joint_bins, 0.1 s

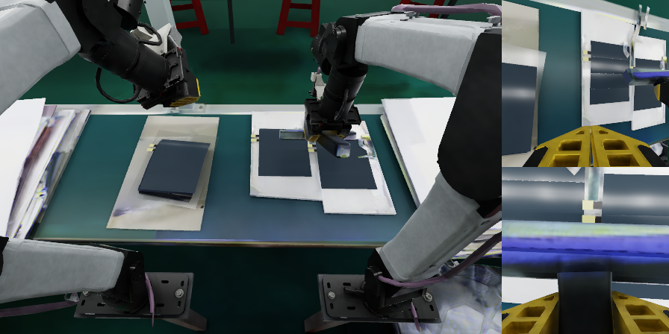R joints 14 97 76 -65 -1 12, 310 -148 111, 6 4 -100, 4 -100 -4, 29. L joints -10 75 76 -60 20 -22, 297 118 239, 40 -43 -81, 1 -88 47, 0. Camera -84 -1 553, 58 2 -82, 2 -100 -1

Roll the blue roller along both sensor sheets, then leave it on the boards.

125 124 125 125 127 125 0 128 128 128 128 128 128 0
